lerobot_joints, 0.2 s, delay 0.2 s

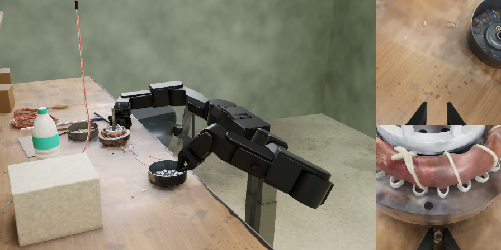R joints -96 74 99 -74 -86 67 26, 551 -369 12, 34 77 -55, 92 -40 1, 8. L joints 120 -80 -92 109 112 -17 -75, 473 306 142, 41 -49 -77, -77 -64 -1, 18. Torso joints 80. Base. Camera 880 1511 750, -32 -88 -34, -94 34 0
{"right_j1.pos": -96.3, "right_j2.pos": 74.2, "right_j3.pos": 98.9, "right_j4.pos": -73.5, "right_j5.pos": -85.9, "right_j6.pos": 67.1, "right_j7.pos": 26.2, "right_grip.pos": 8, "left_j1.pos": 119.8, "left_j2.pos": -79.6, "left_j3.pos": -92.1, "left_j4.pos": 108.9, "left_j5.pos": 111.9, "left_j6.pos": -16.8, "left_j7.pos": -75.0, "left_grip.pos": 18, "t1.pos": 80.0, "forward.pos": 0.0, "left.pos": 0.0, "turn_left.pos": 0.0}

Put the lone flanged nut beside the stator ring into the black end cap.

{"right_j1.pos": -102.4, "right_j2.pos": 76.3, "right_j3.pos": 102.2, "right_j4.pos": -75.2, "right_j5.pos": -97.2, "right_j6.pos": 66.9, "right_j7.pos": 40.3, "right_grip.pos": 0, "left_j1.pos": 119.8, "left_j2.pos": -79.6, "left_j3.pos": -92.1, "left_j4.pos": 108.9, "left_j5.pos": 111.9, "left_j6.pos": -16.8, "left_j7.pos": -75.0, "left_grip.pos": 18, "t1.pos": 80.0, "forward.pos": 0.0, "left.pos": 0.0, "turn_left.pos": 0.1}
